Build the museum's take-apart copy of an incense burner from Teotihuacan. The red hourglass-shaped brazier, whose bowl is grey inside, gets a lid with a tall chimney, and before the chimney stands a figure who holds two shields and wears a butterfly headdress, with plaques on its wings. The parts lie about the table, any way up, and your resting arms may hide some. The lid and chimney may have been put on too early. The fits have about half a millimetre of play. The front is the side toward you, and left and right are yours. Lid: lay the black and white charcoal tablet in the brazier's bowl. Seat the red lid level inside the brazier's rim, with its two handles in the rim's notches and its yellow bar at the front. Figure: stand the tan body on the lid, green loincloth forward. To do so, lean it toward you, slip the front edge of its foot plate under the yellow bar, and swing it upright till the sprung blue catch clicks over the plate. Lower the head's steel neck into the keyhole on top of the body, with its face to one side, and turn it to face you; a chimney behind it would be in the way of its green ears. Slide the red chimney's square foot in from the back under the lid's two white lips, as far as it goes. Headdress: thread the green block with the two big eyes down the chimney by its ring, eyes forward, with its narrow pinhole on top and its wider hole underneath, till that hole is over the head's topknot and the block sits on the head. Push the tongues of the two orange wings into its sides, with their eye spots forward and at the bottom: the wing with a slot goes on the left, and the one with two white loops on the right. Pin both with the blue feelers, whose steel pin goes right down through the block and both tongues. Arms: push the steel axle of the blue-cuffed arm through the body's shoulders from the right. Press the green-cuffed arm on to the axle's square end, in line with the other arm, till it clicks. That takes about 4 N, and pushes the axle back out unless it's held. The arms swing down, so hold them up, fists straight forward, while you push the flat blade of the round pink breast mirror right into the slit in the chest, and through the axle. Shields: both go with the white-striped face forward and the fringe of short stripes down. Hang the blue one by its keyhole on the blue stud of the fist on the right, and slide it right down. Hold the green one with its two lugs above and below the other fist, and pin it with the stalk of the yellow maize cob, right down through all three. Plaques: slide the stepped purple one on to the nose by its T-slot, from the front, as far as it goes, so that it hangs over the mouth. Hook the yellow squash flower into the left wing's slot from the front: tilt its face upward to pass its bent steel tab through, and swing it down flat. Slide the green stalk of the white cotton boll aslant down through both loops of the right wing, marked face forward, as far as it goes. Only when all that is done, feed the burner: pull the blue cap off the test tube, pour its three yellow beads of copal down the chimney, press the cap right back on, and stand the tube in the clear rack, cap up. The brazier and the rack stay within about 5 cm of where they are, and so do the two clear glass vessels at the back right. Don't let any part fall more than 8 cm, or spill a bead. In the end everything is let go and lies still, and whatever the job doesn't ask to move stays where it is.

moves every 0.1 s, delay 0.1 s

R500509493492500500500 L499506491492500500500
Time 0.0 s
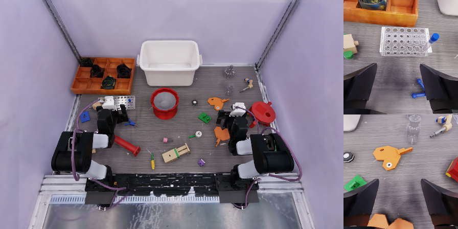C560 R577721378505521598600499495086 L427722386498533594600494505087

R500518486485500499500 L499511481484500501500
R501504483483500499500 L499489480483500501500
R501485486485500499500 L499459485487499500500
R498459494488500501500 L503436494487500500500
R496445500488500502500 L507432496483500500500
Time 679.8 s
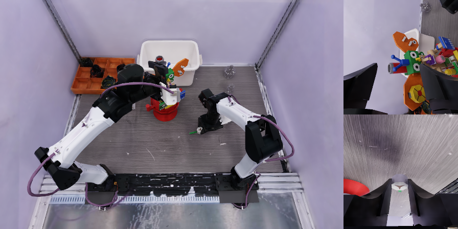C560 R539722352506600501525500403031 L496638374574525562507590456085

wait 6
R493493512507493505490
R485485524513485510490
R478466540525477515490
R472447552534471519490
R473428557542469519490
R475417557547468517490
R479411551549468512490
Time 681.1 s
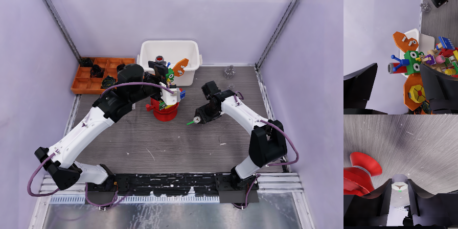C560 R533707367486593533546536419031 L496638374574525562507590456086

R483408546550468509490
R487402541552470505490
R490397536555471502490
R492390533558474498490
R493384531562475496490
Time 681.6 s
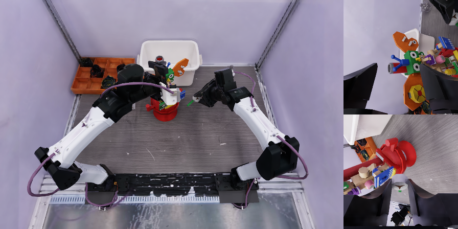C560 R532679380466565569562570464031 L496638374574525562507590456086

R492380533565478493490
R492379533567481491490
R491388532562486491490
R492396529557489491490
R488427525543493494490
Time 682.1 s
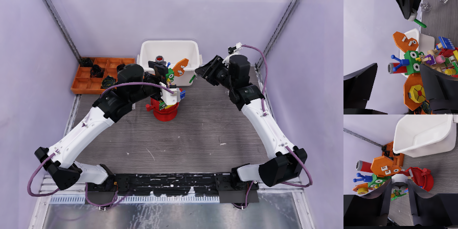C560 R530645391455518588570568521031 L496638374574525562507590456086

R482457522530494496490
R480483516518495497490
R480494512512495498490
R483491506510495498490
R489487503510496499490
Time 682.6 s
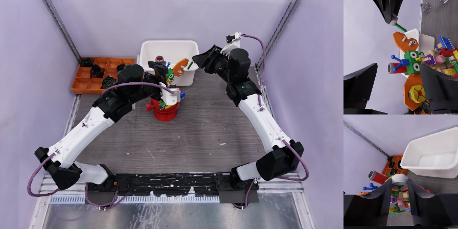C560 R526640397453506588571561534031 L496638374574525562507590456086

R493486503510497500490
R493485502510497500490
R493485502510497500490
R493486502510497500490
R494487502509498500490
